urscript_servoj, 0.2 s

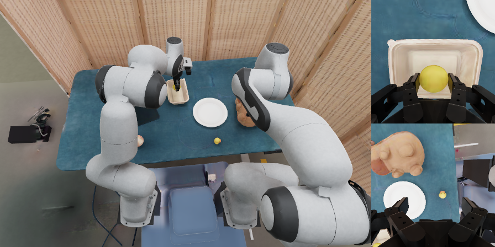R joints -1 -41 0 -153 1 112 45, 329 -253 307, 0 2 -100, -100 2 0, 85. L joints -17 28 1 -109 -1 137 20, 608 81 99, 0 0 -100, -98 -18 0, 45. Camera -193 20 1086, 48 0 -88, 2 -100 1
servoj([-0.0138, -0.7209, -0.0077, -2.6711, 0.0131, 1.9483, 0.7863]) # right
rq_move(0) # right
servoj([-0.2944, 0.4847, 0.0227, -1.9056, -0.0172, 2.3906, 0.3485]) # left
rq_move(119) # left

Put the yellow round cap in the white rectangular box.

servoj([-0.2956, 0.5009, 0.0233, -1.9106, -0.0183, 2.4135, 0.3503]) # left
rq_move(239) # left
